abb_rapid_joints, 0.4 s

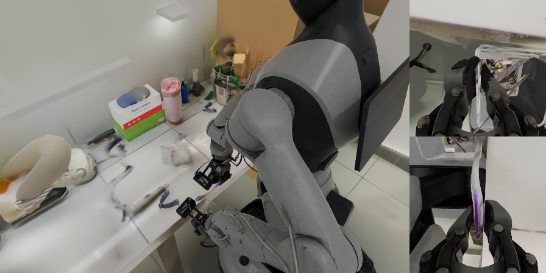R joints -28 -104 -13 -81 -25 12 74, 138 190 41, -13 15 -98, 99 -2 -14, 14. L joints 151 -71 -98 -115 60 0 -12, 98 338 -34, 55 -2 -83, 12 -99 11, 2. Camera -205 595 893, 49 -46 -74, -69 -72 0
T_ROB_R: MoveAbsJ [-27.9,-103.5,-12.9,-81.1,-25.5,12.5,74.5], vmax, fine, tool0;
T_ROB_R: g_MoveTo 14.3;
T_ROB_L: MoveAbsJ [151.0,-71.4,-97.8,-115.1,60.2,0.0,-12.3], vmax, fine, tool0;
T_ROB_L: g_MoveTo 1.8;

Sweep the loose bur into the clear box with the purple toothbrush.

T_ROB_R: MoveAbsJ [-25.6,-103.7,-14.1,-81.7,-22.8,13.1,73.1], vmax, fine, tool0;
T_ROB_R: g_MoveTo 0.0;
T_ROB_L: g_MoveTo 0.0;
